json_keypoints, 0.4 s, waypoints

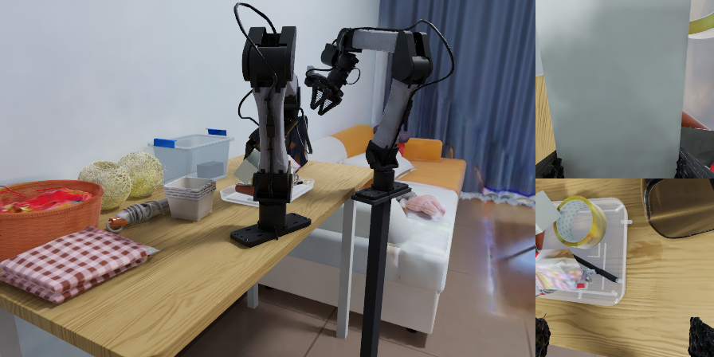R 235 -185 243, 29 44 -85, 33 -88 -34, 77. L 231 96 102, 61 16 -78, -64 -48 -60, 48. Camera -598 780 349, 72 -64 -26, -67 -75 0
{"right": {"points": [200.7, -237.4, 345.4, 219.4, -142.5, 259.5, 251.3, -227.8, 226.7]}, "left": {"points": [157.7, 77.0, 194.7, 209.3, 79.4, 81.2, 252.8, 112.2, 122.1]}}

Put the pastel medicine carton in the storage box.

{"right": {"points": [174.7, -220.4, 318.5, 174.6, -125.1, 231.3, 246.9, -186.5, 216.9]}, "left": {"points": [193.4, 88.5, 247.5, 241.5, 81.8, 133.2, 279.3, 122.4, 164.5]}}
